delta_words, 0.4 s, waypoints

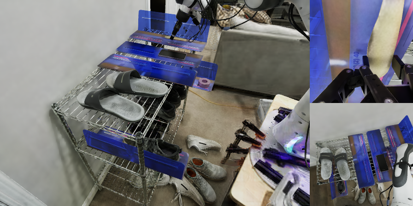R 112 458 1095, -36 93 11, -27 1 -96, 40. Camera 641, 0 69 72, 100 0 0

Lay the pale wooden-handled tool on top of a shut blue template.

R left 56 up 18 near 144 cw 1 tipright 1 close 40
